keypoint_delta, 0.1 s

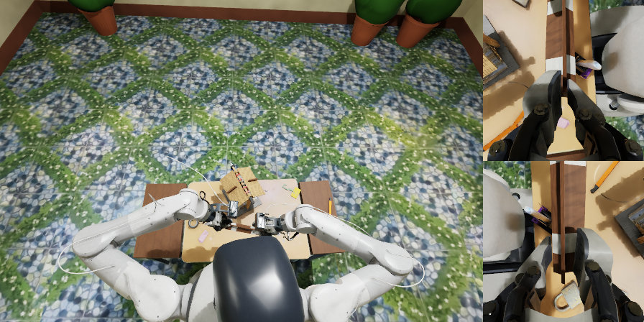R 85 1114 232, -79 62 -4, 4 13 99, 22. L -34 1069 244, 63 77 -13, -4 -14 -99, 4. Camera 1324, 2 89 46, 100 -2 0

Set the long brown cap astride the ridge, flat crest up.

R508495500501500495501501504 L500500500500500505499499496
